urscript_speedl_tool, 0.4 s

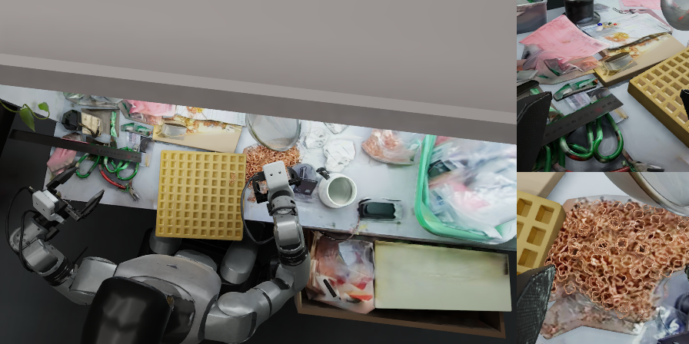R 35 919 57, -17 78 61, 96 0 27, 82. L -407 837 33, 62 27 74, 77 -4 -63, 82. Camera 1011, 0 100 7, 100 0 0

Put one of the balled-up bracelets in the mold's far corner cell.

speedl(in_tool([0.001, -0.006, 0.014, 0.01, -0.05, -0.01]), a=5) # right
rq_move(0) # right
speedl(in_tool([0.000, 0.000, 0.000, 0.00, 0.00, 0.00]), a=5) # left
rq_move(0) # left
